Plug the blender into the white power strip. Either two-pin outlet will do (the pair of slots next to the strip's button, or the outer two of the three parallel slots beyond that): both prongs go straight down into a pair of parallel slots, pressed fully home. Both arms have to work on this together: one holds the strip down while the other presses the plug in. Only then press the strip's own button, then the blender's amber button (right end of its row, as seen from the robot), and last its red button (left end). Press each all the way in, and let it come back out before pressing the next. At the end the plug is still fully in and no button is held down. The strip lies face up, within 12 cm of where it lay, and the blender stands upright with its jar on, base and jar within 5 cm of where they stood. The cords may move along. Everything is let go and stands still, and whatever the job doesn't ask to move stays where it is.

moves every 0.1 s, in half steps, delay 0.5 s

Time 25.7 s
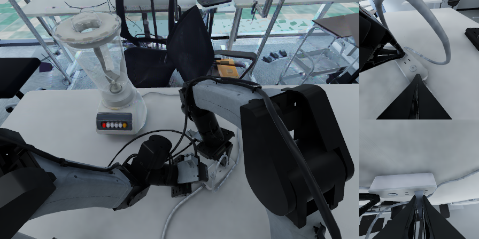C554 R533623299540585465574492567013 L518624287588547506504505400000

R498506504501500502516 L463456499495482503500
R502496506504500499509 L445442512498464501500
R494488516504498499506 L417408546502438499500
R484482526 L392394573498416501500
R472476534500498503493 L379396599498402504500
R465476534494498509493 L375400614499396506500
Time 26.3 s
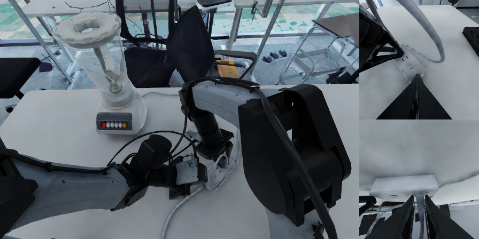C554 R532624298539585464574494567024 L515626284584553503504499400000

R457482508496498508472 L374410630497392507500
R452486480499498506475 L377400645505392507500
R459486455497498502494 L376406650506392508500
R470486443493500497500 L371420651506392508500
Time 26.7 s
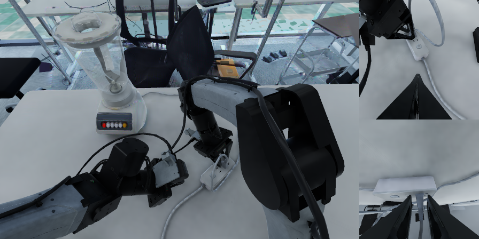C554 R531623300539584463575494566030 L498619285573564523535494406000

R488486448 L384444635506404508500
R497482461500502497500 L399458617507414507500
R498480477507502500500 L428464589510436503500
R498480487510500500500 L451464573514452500500
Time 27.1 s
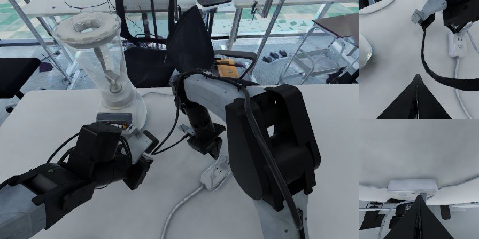C554 R525622301537584460574499567000 L475614300543577548579494439000

R495480493510500500500 L475458554519470496500
R496478498510498500500 L489452547520480493500
R496480501510498503500 L497446544521488492500
R496480501510498503500 L501448543520490491500
